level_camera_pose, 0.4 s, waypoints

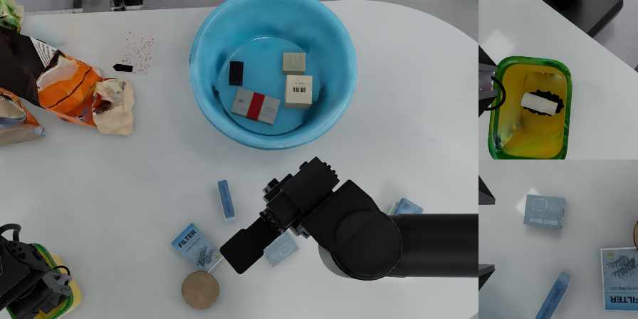R 86 742 141, 4 99 10, -66 -5 75, 64. L -294 717 14, 1 100 -2, -67 2 75, 20. Camera 848, 0 95 30, 100 0 0
R522686285504599510434495575064 L427679253501600498433502575020

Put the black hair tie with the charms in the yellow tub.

R520697272500600500445500583065 L412679254500600499440500580014
